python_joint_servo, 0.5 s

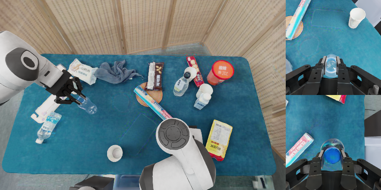R joints 12 -27 20 -163 -1 134 71, 302 -111 179, 3 -18 -98, -100 -8 -1, 32. L joints 11 1 7 -129 -23 107 100, 436 305 217, -20 -46 -87, -91 42 -1, 19. Camera 244 13 849, 36 3 -93, 11 -99 1
right.servo_j([0.204, -0.465, 0.348, -2.840, -0.024, 2.332, 1.233])
right.gripper.move(0.032)
left.servo_j([0.193, 0.025, 0.126, -2.246, -0.403, 1.875, 1.742])
left.gripper.move(0.019)

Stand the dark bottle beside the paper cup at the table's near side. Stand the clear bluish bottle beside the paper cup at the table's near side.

right.servo_j([0.214, -0.453, 0.344, -2.843, -0.008, 2.339, 1.226])
right.gripper.move(0.000)
left.servo_j([0.194, 0.020, 0.127, -2.257, -0.391, 1.879, 1.735])
left.gripper.move(0.000)
